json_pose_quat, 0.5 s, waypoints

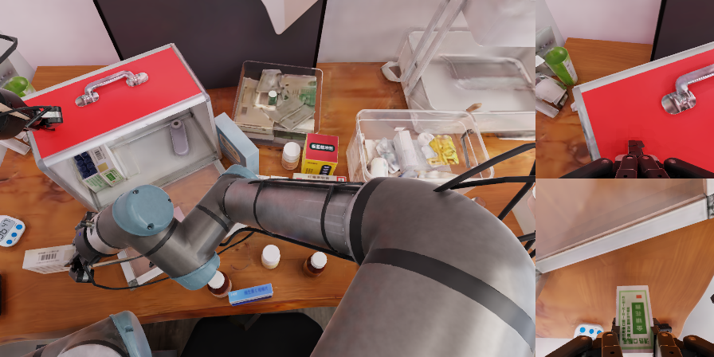R 241 376 89, -5 70 -71, -100 -7 0, 30. L 442 383 261, 48 7 -87, 13 -99 -1, 0. Camera 79 -3 753, 45 -3 -89, -3 -100 2
{"right": {"position": [0.241, 0.376, 0.089], "rotation": [0.261, -0.677, 0.630, 0.278], "gripper": 0.030}, "left": {"position": [0.442, 0.383, 0.261], "rotation": [0.020, -0.966, -0.062, -0.251], "gripper": 0.000}}

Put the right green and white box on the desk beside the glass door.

{"right": {"position": [0.234, 0.384, 0.080], "rotation": [0.254, -0.684, 0.621, 0.285], "gripper": 0.000}, "left": {"position": [0.440, 0.383, 0.258], "rotation": [0.019, -0.967, -0.063, -0.247]}}
